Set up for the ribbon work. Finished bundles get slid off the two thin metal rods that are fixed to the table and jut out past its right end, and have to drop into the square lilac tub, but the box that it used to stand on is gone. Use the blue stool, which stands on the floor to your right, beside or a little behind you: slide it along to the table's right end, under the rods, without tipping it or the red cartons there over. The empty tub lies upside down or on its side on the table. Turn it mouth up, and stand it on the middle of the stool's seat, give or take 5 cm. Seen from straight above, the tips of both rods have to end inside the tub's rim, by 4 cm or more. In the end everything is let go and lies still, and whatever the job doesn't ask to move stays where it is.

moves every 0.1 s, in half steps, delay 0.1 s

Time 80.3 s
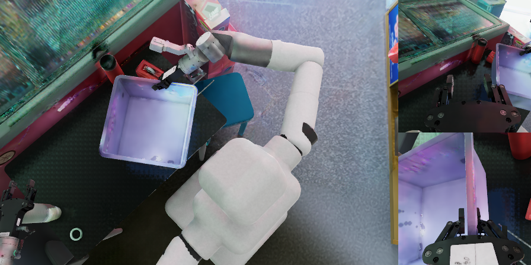C576 R459773362424561476513549586013e588743370 L378723273500528596598480506047e445713168

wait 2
R518494510
R538488521499504501490
R557484534501506501490
R564480535501506501490
R545486525
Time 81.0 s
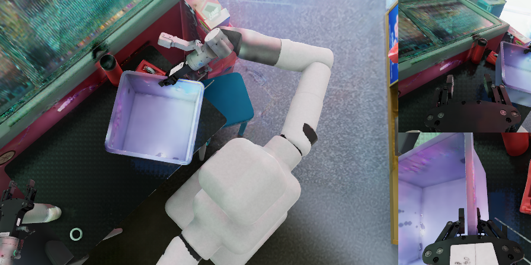C576 R467771366423560477514550585013e594741368 L378723273500528596598480506047e445713168

R544488527500504500490
R554486528499504501490
R567482541501508501490
R568484539503508500490
R567484538501506501490
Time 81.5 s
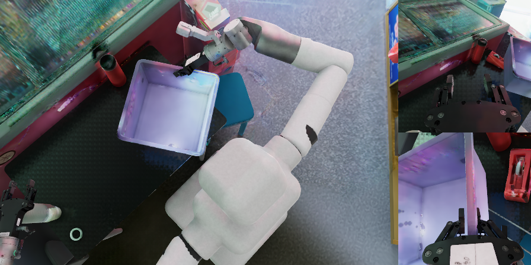C576 R480767373422559480517551584013e606736362 L378723273500528596598480506047e445713168

R565486539500506500490
R543492528
R544492529501506499490
R554490531501506501490
R567490544501508501490
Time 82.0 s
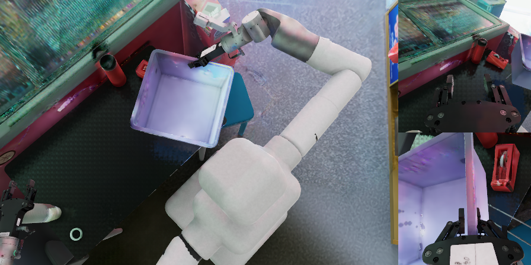C576 R494764381420558484520551584013e616730355 L378723273500528596598480506047e445713168

R545494531500506500490
R545498531500508500490
R554498534499508501490
R568498545500510500490
R544500529499508499490
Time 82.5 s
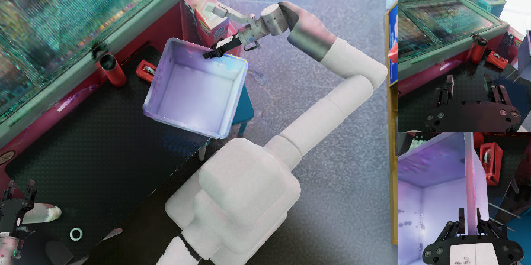C576 R506762388419557487523551583013e622725349 L378723273500528596598480506047e445713168

R544502529499508499490
R554502534499508501490
R570504546500512500490
R545504531500508500490
R544506529499508499490
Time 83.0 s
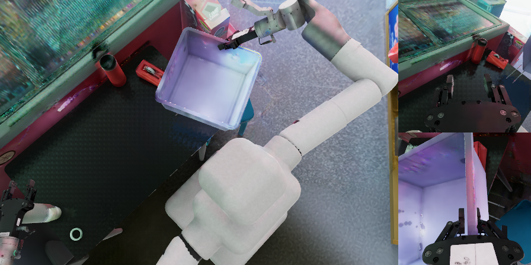C576 R519762397418556493529552580013e626720343 L378723273500528596598480506047e445713168

R554508534497510500490
R568510545500514500490e510470476
R547508529500510500490e507476484
R547512527499510499490
R554512531497510500490
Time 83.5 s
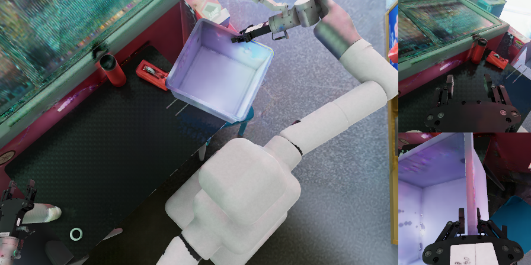C576 R530764403417555498533553578013e628716339 L378723273500528596598480506047e445713168

R568518542499514499490
R545512528499510499490
R545514525499510499490
R554518531497512500490
R568526539499514499490
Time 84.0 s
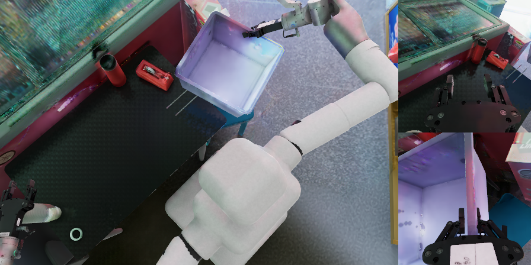C576 R542767411416555504539554574013e629715337 L378723273500528596598480506047e445713168

R545518525499510499490
R543522522499510499490
R551526528499512501490
R565534534499514499490
R544522521499510499490
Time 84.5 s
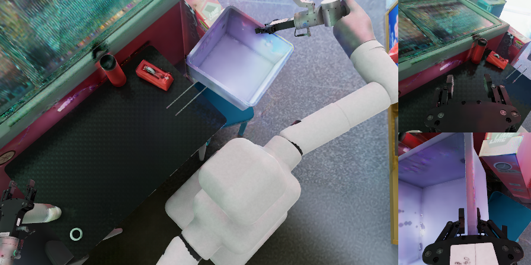C576 R554773418417555512546555570013e629714337 L378723273500528596598480506047e445713168

R541526518499510499490
R548536522499510499490
R561546527497512497490
R538530515499508499490
R535534513499508499490
